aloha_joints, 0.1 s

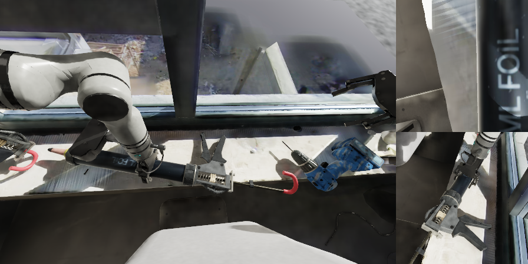R joints 17 67 -66 -71 -79 -117 78, 266 -306 280, 5 65 -76, 96 17 21, 64. L joints -58 -91 155 91 -74 -72 -153, 204 143 31, -16 4 -99, 96 -23 -17, 61. Camera 124 28 501, 39 -8 -92, -6 -100 6
[-1.014, -1.588, 2.707, 1.592, -1.298, -1.259, -2.667, 0.95, 0.303, 1.167, -1.155, -1.245, -1.373, -2.034, 1.370, 0.99]

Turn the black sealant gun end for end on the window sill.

[-1.014, -1.588, 2.710, 1.592, -1.285, -1.256, -2.679, 1.00, 0.303, 1.167, -1.155, -1.245, -1.373, -2.034, 1.370, 1.00]
